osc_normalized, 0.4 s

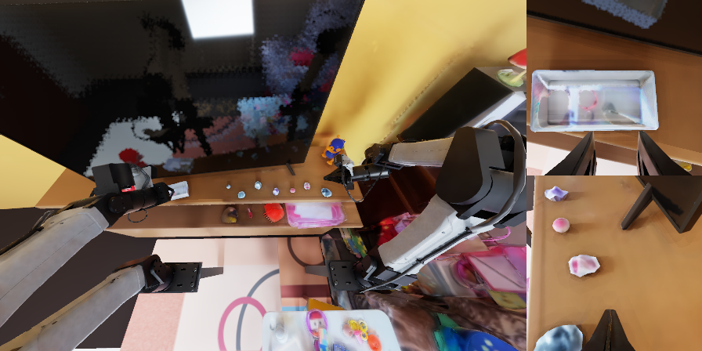R 332 -267 49, 17 80 -58, 98 -22 -2, 0. L 264 358 77, 55 2 -83, 27 -95 16, 32. Camera 27 -2 576, 52 0 -85, -1 -100 -1

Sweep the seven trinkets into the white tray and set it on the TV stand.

[0.000, 0.000, 0.000, 0.000, 0.000, 0.000, 1.00, 0.127, 0.289, -0.005, -0.001, -0.006, 0.023, -1.00]
